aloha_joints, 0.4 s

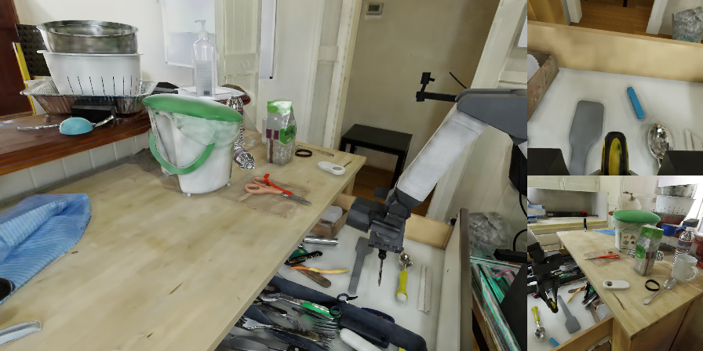R joints -13 133 62 -14 54 80, 313 -185 -117, -13 -80 -59, -99 12 5, 25. Camera 473 536 412, 22 -87 -44, -96 -27 4
[-0.222, 2.319, 1.079, -0.251, 0.939, 1.404, 0.34]

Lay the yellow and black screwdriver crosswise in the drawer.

[-0.222, 2.397, 1.044, -0.151, 0.978, 1.479, 0.00]
